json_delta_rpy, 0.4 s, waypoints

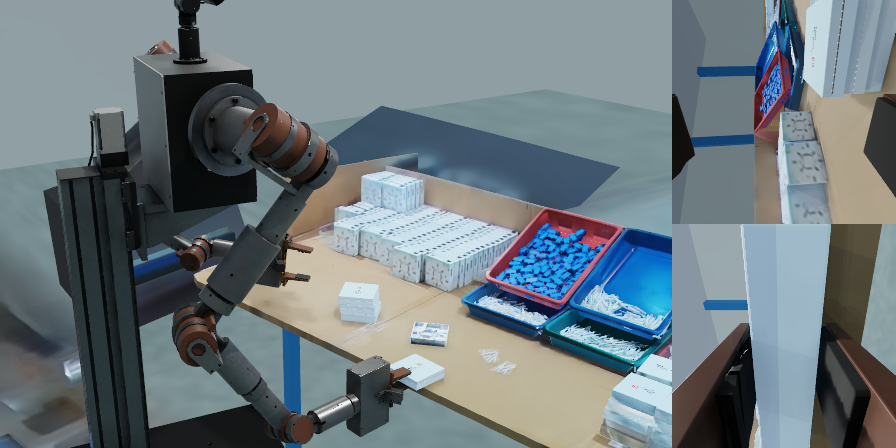R 409 -346 14, 96 29 0, 0 0 -100, 23. L 368 102 116, 80 -59 -10, -8 6 -99, 72. Base. Camera -334 -1638 910, 39 86 -34, 91 -41 0

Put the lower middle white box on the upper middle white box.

{"right": {"position": {"x": 15.2, "y": 8.6, "z": 54.5}, "rotation": {"roll": -0.1, "pitch": 0.0, "yaw": 0.4}, "grip": 0.00}, "left": {"position": {"x": -0.1, "y": 0.0, "z": -0.1}}}
